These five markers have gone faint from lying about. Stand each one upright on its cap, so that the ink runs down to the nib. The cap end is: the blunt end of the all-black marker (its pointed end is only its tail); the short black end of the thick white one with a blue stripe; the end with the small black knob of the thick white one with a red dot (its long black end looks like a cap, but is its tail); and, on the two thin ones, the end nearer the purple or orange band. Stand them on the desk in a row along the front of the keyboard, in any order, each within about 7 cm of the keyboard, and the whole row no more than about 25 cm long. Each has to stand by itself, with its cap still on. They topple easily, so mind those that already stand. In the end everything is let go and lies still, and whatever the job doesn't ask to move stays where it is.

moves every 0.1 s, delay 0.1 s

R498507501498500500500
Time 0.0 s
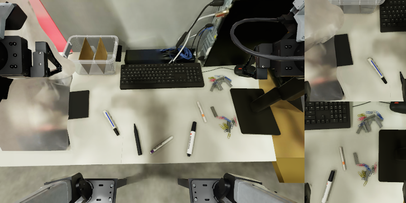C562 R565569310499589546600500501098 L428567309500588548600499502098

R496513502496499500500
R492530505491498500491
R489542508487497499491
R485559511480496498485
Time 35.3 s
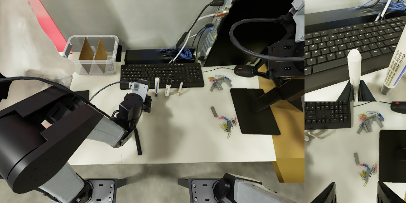C562 R565569310499589546600500502044 L489630336525534591596500473008

hold
hold
hold
L500501499499500500517
L500501499499500500517
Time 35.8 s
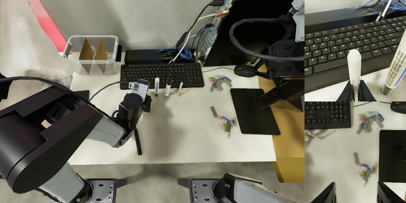C562 R565569310499589546600500502044 L488631335524536590597501474014

L501497500501501499510
L504491501503502497500
L505491500503502497500
L504495499502502498500
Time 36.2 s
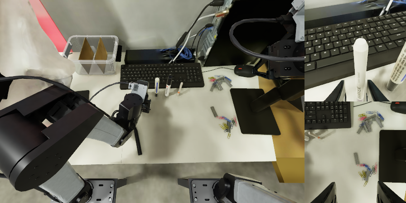C562 R565569310499589546600500502044 L487631336523536590597501475024

L502495492
L500495485500501499500
L495492469494500501500
L494482458490498501500
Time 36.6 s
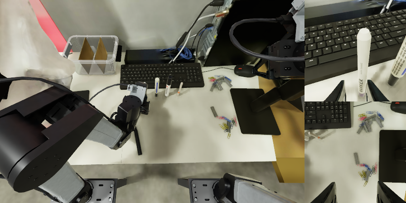C562 R565569310499589546600500502044 L485634331522542588596504474024

L494476454478494501506
L495475456468489502506
L501470466463485499507
L512463478464481495505
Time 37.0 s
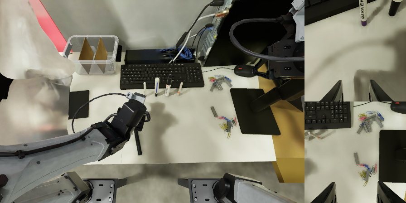C562 R565569310499589546600500502044 L478635310505580560597512477031

L516471475462479492506
L516482469458477492500
L514493462456474491506
L514497461456471489505
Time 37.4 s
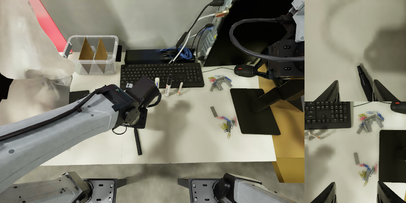C562 R565569310499589546600500502044 L477629297492599514599509493039

L515505465461472488505
L516512470465475487500
L515514481475481489500
L514512489483487491500
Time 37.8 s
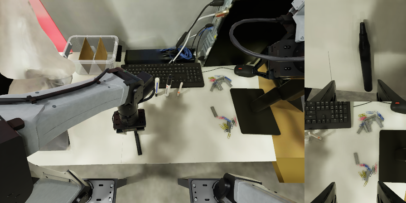C562 R565569310499589546600500502044 L478634286500596474599504517044

L511505495491492494500
L508502498495495496500
L506499500498496498500
L505499501499497499500
